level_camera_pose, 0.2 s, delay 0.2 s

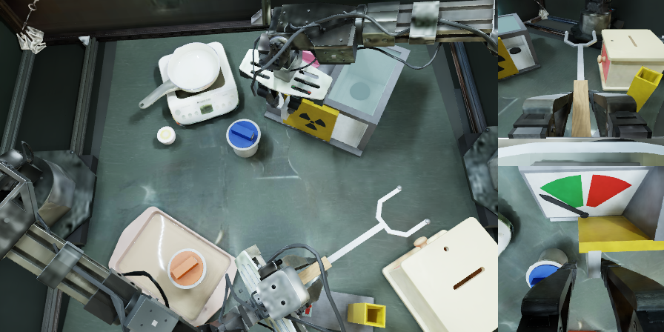R 25 613 356, 4 100 7, 89 0 -46, 22. L 65 596 57, 77 43 47, 52 1 -85, 18. Camera 732, -6 93 36, 100 7 0
R506653339504600507589500454022 L516649264577543547552501415018

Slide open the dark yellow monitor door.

R496655344505600507589499454022 L516649264577543547552501415007
